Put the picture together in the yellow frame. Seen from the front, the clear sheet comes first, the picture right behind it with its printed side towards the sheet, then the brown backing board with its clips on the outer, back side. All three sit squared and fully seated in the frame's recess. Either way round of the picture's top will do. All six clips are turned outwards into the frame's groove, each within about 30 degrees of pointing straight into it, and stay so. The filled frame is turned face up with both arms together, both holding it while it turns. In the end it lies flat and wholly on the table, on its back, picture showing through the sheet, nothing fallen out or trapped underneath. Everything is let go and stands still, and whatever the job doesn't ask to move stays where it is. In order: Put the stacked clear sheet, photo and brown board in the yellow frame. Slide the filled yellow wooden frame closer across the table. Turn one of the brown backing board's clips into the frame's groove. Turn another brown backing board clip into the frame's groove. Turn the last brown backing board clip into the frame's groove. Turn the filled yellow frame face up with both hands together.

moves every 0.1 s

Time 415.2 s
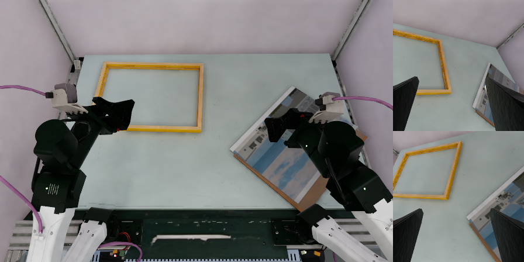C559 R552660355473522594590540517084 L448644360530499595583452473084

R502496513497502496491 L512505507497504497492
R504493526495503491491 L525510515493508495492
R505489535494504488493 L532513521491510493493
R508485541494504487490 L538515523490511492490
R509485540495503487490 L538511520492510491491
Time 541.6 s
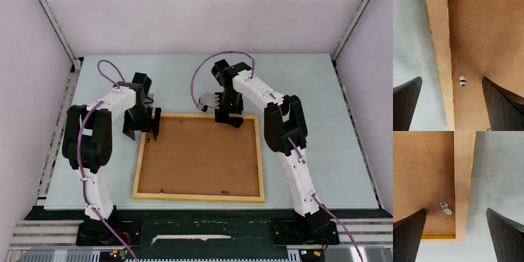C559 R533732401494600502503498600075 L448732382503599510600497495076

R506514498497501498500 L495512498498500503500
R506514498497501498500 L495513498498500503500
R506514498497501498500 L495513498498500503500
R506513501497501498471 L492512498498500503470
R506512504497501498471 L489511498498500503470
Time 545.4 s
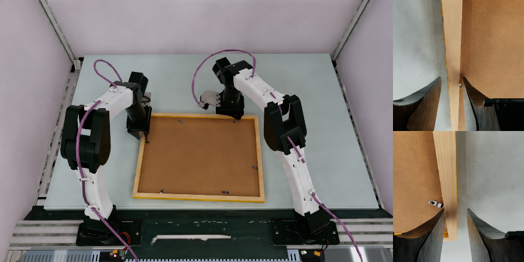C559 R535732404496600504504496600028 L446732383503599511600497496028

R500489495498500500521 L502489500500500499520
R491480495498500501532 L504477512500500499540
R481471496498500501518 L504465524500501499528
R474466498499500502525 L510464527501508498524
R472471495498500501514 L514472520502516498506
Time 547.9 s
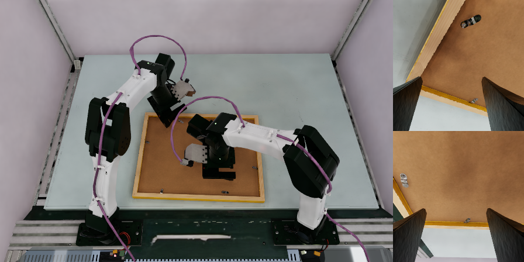C559 R523724344501600498502502600076 L468724398523597506547495412075

R488494456502504501500 L518489502502520496500
R489500459502504501500 L520489502502523496500
R490505462502504501500 L523489502502526496500
R493512469502504501500 L525489502502528496500
R492516475502504502500 L526490502502529496500
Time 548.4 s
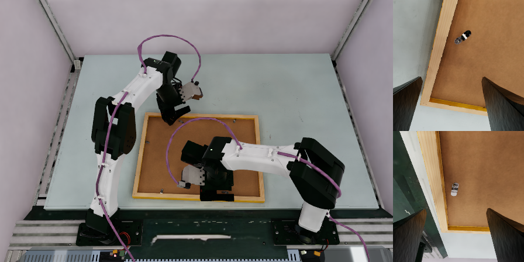C559 R521727328503600498502502600076 L474724401526596503523497403075

R491510486503504503500 L520490499501522496500
R491503494503503504500 L520494499500520496500
R490497500503502504500 L520497498500518497500
R492495501503502503500 L521498500500517496500
R494495500502501502500 L520499499500513497500
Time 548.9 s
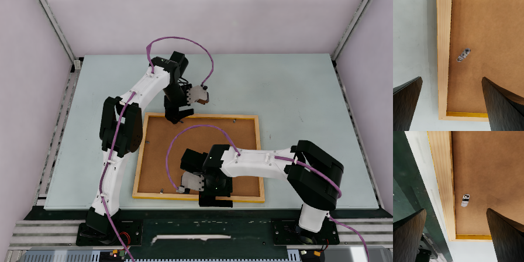C559 R520730325501600498505502600076 L479726402528596499502499400075

R495495500 L518498498499509497500
R495495500 L515496499500505497500
R495495500 L513496499500503497500
R495495500 L513497498499502497500
R495495500 L514498498499502497500
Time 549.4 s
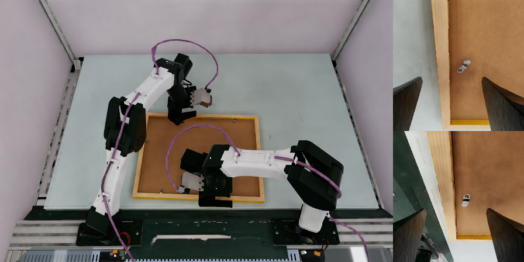C559 R520730325501600498505501600076 L482728403528596497497498400075

R495495500 L513498498499502497500
R496495501 L512495498500502497500
R497496502 L511491499500501496500
R497496503 L510489500501501496500
R497497502 L509489499500501496500
R497497502 L509489500500501496500
R497497502 L509489499500501496500
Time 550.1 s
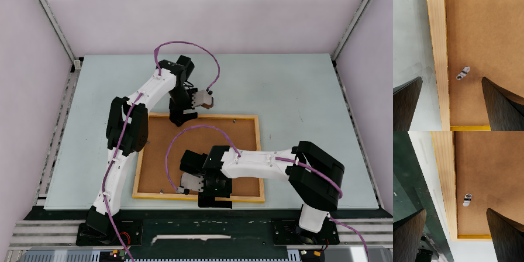C559 R520730325501600499505501600076 L483730402527596496496497400075

R497497502 L509489499501501497500
R497497502 L508489499500501497500
R497497502 L508490499500501497500
R497497502 L508490499500501497500
R498497502 L508490498500501497500
R499498501 L508490498500501497500
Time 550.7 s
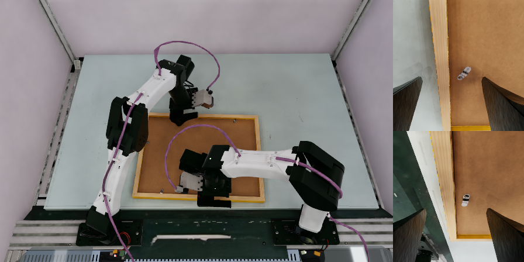C559 R519729325500600500505500600076 L483730403528596496496497400075

L508490498500501497500
L508490498500501497500
L508490498500501497500
L507490498
L506492499
L503494499
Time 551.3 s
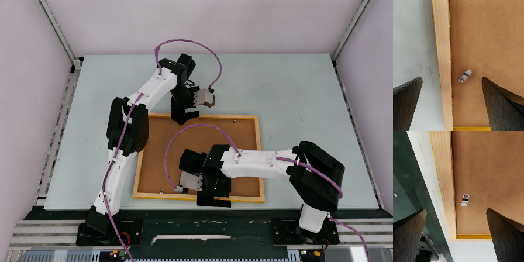C559 R519729325500600500505500600076 L485729403530595497495498400075

L500496498
L500496498
L499497498
L499497498
L499497498
L499497498
L499497498
L499497498
L499497499
L500497500
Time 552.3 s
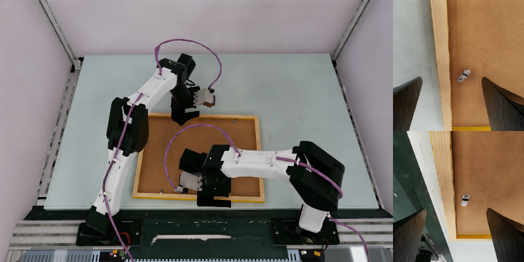C559 R519729325500600500505500600076 L485728402530595496495498400075

L500497500
L500497501
L500497501
L500497501
R502502497 L500499502
R504504495 L500501503
R506506492 L500503504
R509509490 L500505506
R509514490 L500510505
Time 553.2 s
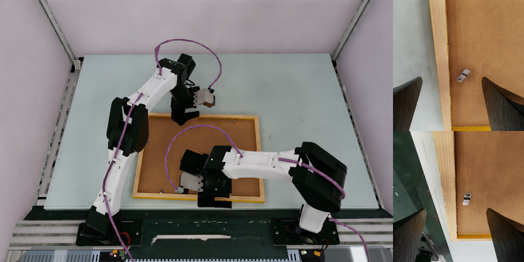C559 R519729324499600500504500600076 L485728402530595496495497400075

R508517492 L501514505
R505517494 L501518503
R504517495 L500521502
R505517495 L498523500
R506518495 L497525499
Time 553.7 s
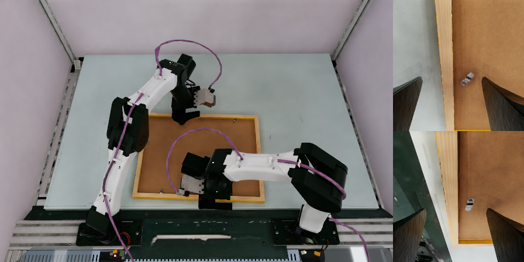C559 R519731324497600501504499600076 L486730404531595498495499400075

R507519495 L497525498
R506517495 L498523498
R507515495499500497500 L498519498
R507513494499500497500 L498517498
R509513494498501496500 L498517498
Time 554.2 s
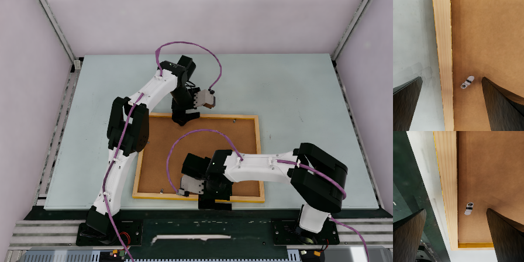C559 R519732324496600502504498600076 L486731403531595498495499400075

R509512494498501496500 L498517498
R509512494498501496500 L498517499
R509512494498501496500 L498517498
R509512494498501496500 L498516498
R509512494498501496500 L498516498
R509512494498501496500 L498516499
R509511495498501496500 L498516498
R509511495497501496500 L498516498
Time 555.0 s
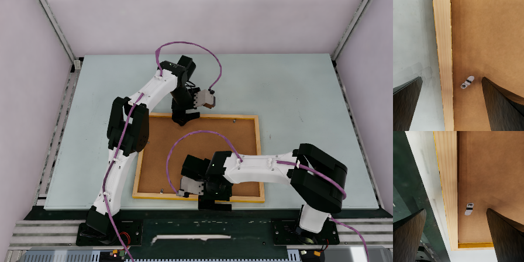C559 R519733324497600503504497600076 L486731403531595498495499400075

R509511495497500496500 L498516498
R508511494497500496500 L498516498
R509511494497500496500 L498516498
R509511495497501496500 L498516498
R509510495496501497500 L498516498
R509510495496501497500 L498516498
R509510494496500497500 L498516498
R508510493496500497500 L498516498
R508510493496500497471 L498515501498499501471
